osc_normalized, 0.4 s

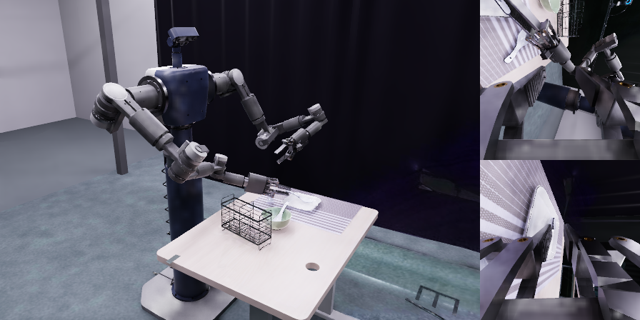R 492 153 64, 76 59 -27, 24 12 96, 19. L 403 229 191, -27 -89 -37, -6 -37 93, 48. Camera 1173 -1250 781, -52 78 -34, 83 56 0

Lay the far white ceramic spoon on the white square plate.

[-0.099, -0.089, -0.021, -0.003, -0.003, 0.003, 0.46, 0.000, 0.000, 0.000, 0.000, 0.000, 0.000, -0.33]
